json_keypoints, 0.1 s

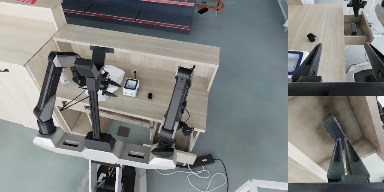R 119 -386 12, -21 -3 -98, -80 58 15, 5. L 261 -1 187, -5 -96 -28, -100 5 0, 75. Camera -519 -312 1112, 63 11 -77, 18 -98 0
{"right": {"points": [143.9, -381.7, 129.5, 128.7, -393.2, 10.4, 108.6, -378.5, 14.2]}, "left": {"points": [266.9, 113.8, 220.7, 213.4, 1.2, 187.5, 308.4, -3.8, 187.3]}}

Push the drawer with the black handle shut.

{"right": {"points": [126.7, -415.5, 131.5, 114.6, -417.6, 11.5, 97.3, -399.9, 15.5]}, "left": {"points": [266.9, 113.8, 220.7, 213.2, 1.2, 187.5, 308.6, -3.8, 187.3]}}
